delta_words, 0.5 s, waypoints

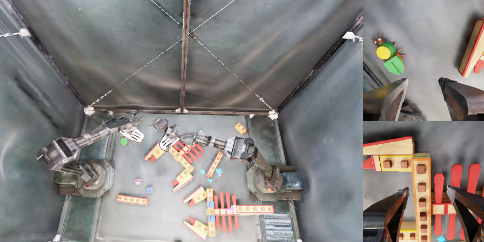R -37 1136 403, -13 99 7, 74 5 67, 53. L -250 1128 415, -2 100 -3, 87 1 -48, 46. Camera 1235, 2 90 43, 100 -2 0

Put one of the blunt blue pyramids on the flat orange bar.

R left 74 down 18 away 159 tipaway 26 ccw 8 tipleft 25 open 1 L right 0 tipaway 0 open 1
